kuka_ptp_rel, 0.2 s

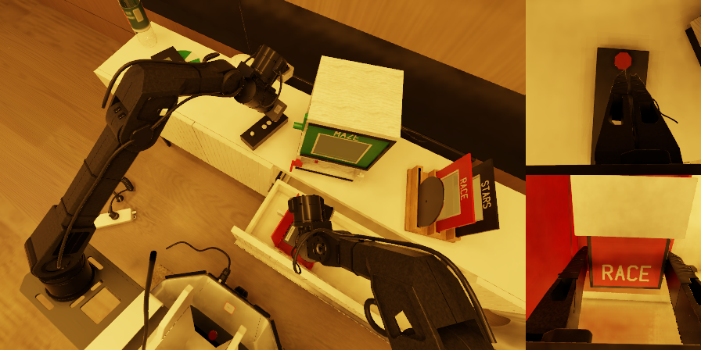R joints 43 118 -69 9 -26 33, 316 -82 256, 22 1 -98, 6 -100 0, 56. L joints -19 124 -122 26 12 0, 572 178 352, 56 -10 -82, -18 -98 0, 0. Camera 183 -33 919, 32 21 -92, 54 -84 0

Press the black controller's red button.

R: GRIP(14.3)
L: PTP_REL {A1 -0.04, A2 0.06, A3 0.05, A4 -0.13, A5 0.00, A6 -0.01}
